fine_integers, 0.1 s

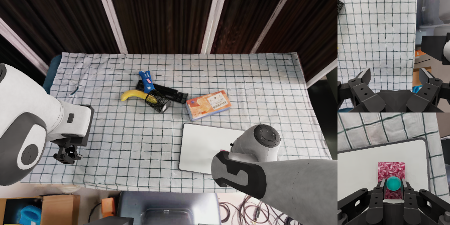R 366 -271 45, 0 -1 -100, -97 24 0, 26. L 331 249 313, 0 -1 -100, -100 -2 0, 85. Camera 203 -23 857, 40 4 -92, 7 -100 -1
36580,-27100,4541,19291,-24698,123,2587,33117,24933,31325,22410,-21867,83,8492

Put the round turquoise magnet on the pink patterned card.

37272,-26723,3966,19148,-24827,31,7,33112,24933,31319,22410,-21865,81,8494
